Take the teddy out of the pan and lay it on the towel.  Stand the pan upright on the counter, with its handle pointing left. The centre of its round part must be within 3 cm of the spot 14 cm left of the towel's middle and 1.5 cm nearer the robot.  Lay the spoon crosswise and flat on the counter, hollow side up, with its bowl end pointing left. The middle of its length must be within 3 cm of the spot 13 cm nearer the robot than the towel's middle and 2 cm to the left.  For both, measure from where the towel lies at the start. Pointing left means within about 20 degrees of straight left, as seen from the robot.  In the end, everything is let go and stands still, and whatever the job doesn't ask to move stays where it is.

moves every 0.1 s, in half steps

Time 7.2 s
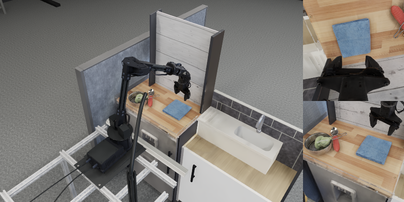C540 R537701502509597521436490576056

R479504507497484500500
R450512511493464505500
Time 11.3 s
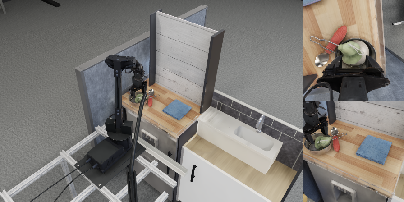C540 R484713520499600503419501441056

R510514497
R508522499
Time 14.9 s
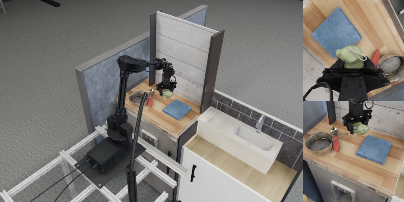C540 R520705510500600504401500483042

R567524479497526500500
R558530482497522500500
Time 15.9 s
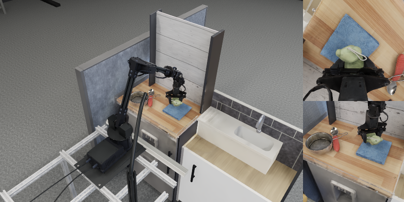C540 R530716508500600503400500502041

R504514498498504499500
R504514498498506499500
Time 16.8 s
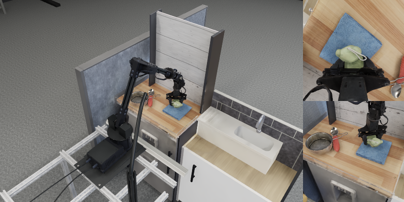C540 R531719508500600503400500505044

R501496498500500500515
R501498498500500500510
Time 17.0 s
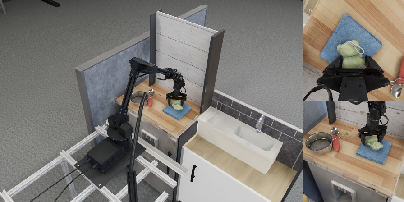C540 R531719508500600503400500505055

hold
hold
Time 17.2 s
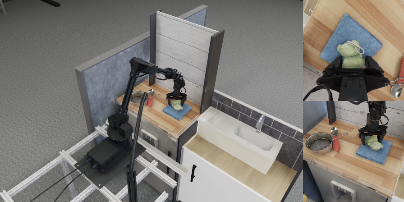C540 R531719508500600503400500505055

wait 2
R500462500
R500426500
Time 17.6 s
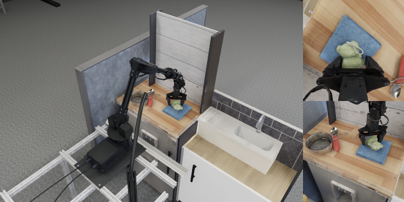C540 R530717507498600501400498505055

R486406512
R475398529504500495500
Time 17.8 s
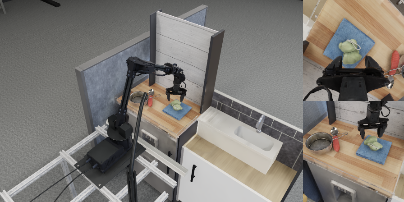C540 R529708507498600501400498508055

R457442538
R444484548501496496500
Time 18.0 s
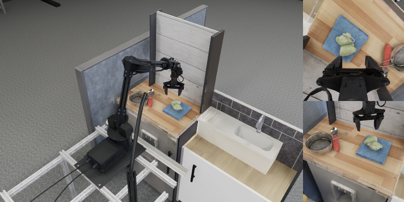C540 R525704511499600502400499508055

R439508548
R438514546
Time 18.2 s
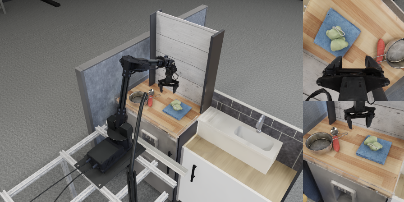C540 R520704515499600502400499508055

R438518546
R438522543
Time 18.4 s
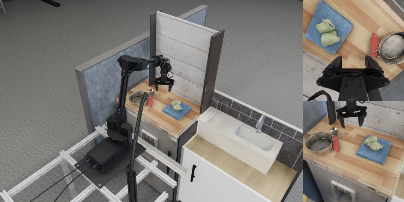C540 R514705520500600503400500508055

R443524539500496500494
R448522533500496500494
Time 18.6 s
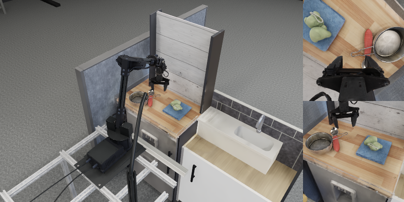C540 R509707523501600503400500507052

R458516528500498500488
R464514523499498502488
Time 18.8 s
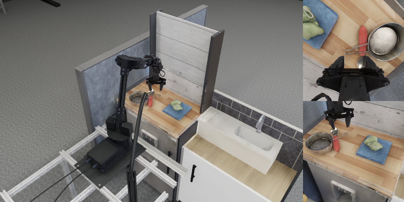C540 R506709525500600503400500507044

R471512520499498502488
R478510518500500500489
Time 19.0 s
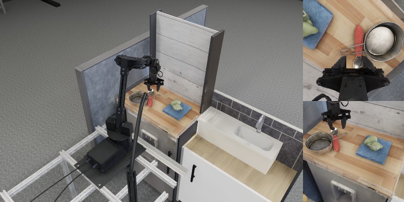C540 R503710526500600501400500507035

R484512513500500500493
R490512510
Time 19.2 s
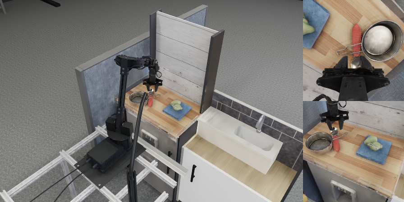C540 R502711527500600501400500507031

R494514508
R494514508
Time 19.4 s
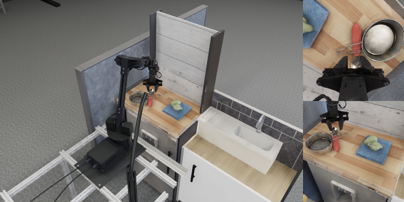C540 R502712527500600501400500507030

R492516507
R492512507
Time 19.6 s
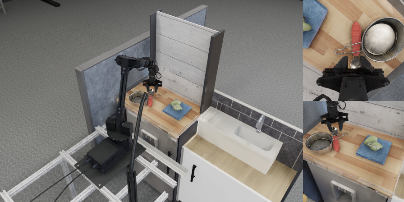C540 R502713528500600502400500507030

R495504506
R496500505
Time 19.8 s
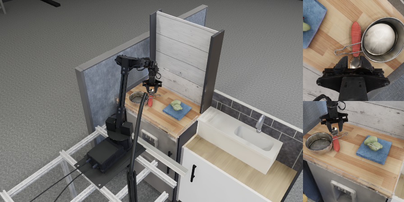C540 R502714528500600501400500506030

R496500505
R496500505
R496500505
R496502502
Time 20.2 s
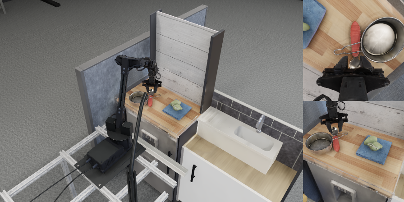C540 R501714528500600501400500506030

hold
hold
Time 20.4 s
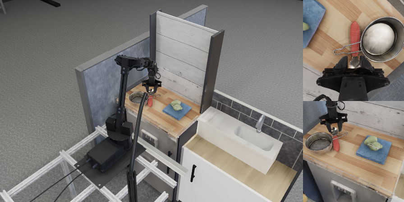C540 R501714528500600501400500506030

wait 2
R501502511
R504504521
